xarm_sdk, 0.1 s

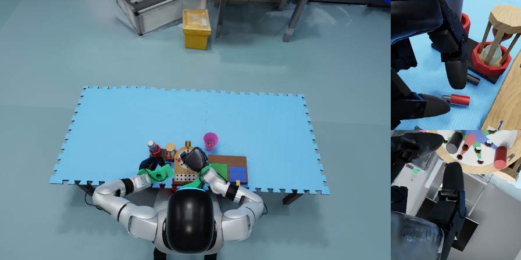R 315 -1 136, 64 -1 -77, 38 87 31, 19, tips 7 73 125, 4 101 118, -42 46 51. L 282 124 56, -2 -56 -83, -100 4 -1, 18, tips -4 -76 127, -5 -101 122, -46 -48 60. Camera -132 -2 1105, 52 -1 -85, 1 -100 2
right.set_servo_cartesian([314.7, -1.1, 135.7, 158.1, 34.4, 143.9])
right.set_gripper_position(171)
right.move_thumb(6.9, 72.6, 124.6)
right.move_index(3.6, 101.5, 117.9)
right.move_middle(-42.2, 46.0, 50.9)
left.set_servo_cartesian([282.1, 124.5, 56.2, -179.3, -34.3, -92.9])
left.set_gripper_position(158)
left.move_thumb(-4.2, -76.1, 126.7)
left.move_index(-5.0, -100.7, 121.9)
left.move_middle(-46.2, -48.0, 60.0)

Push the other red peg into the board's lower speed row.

right.set_servo_cartesian([308.4, 2.4, 156.2, 157.6, 33.6, 152.4])
right.set_gripper_position(230)
right.move_thumb(6.9, 73.1, 124.5)
right.move_index(3.8, 100.9, 117.7)
left.set_servo_cartesian([288.3, 126.7, 45.1, -180.7, -23.9, -85.2])
left.set_gripper_position(228)
left.move_thumb(-4.2, -76.3, 126.6)
